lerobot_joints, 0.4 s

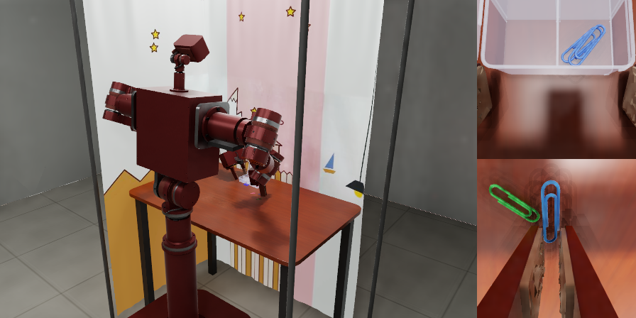R joints 156 -114 17 42 43 -96 141, 441 -75 28, 5 -17 -98, 98 20 2, 6. L joints 19 100 -65 -22 -50 78 81, 559 160 21, -2 -53 -85, -100 9 -3, 64. Camera -1024 -1142 861, 72 60 -34, 64 -77 0
{"right_j1.pos": 156.1, "right_j2.pos": -114.4, "right_j3.pos": 17.3, "right_j4.pos": 42.2, "right_j5.pos": 42.8, "right_j6.pos": -95.7, "right_j7.pos": 141.4, "right_grip.pos": 9, "left_j1.pos": 19.0, "left_j2.pos": 100.3, "left_j3.pos": -64.7, "left_j4.pos": -22.2, "left_j5.pos": -50.0, "left_j6.pos": 78.2, "left_j7.pos": 80.6, "left_grip.pos": 86}

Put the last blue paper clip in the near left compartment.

{"right_j1.pos": 155.9, "right_j2.pos": -110.8, "right_j3.pos": 13.9, "right_j4.pos": 52.6, "right_j5.pos": 41.9, "right_j6.pos": -86.7, "right_j7.pos": 126.3, "right_grip.pos": 5, "left_j1.pos": 19.0, "left_j2.pos": 100.3, "left_j3.pos": -64.7, "left_j4.pos": -22.2, "left_j5.pos": -50.0, "left_j6.pos": 78.2, "left_j7.pos": 80.6, "left_grip.pos": 69}
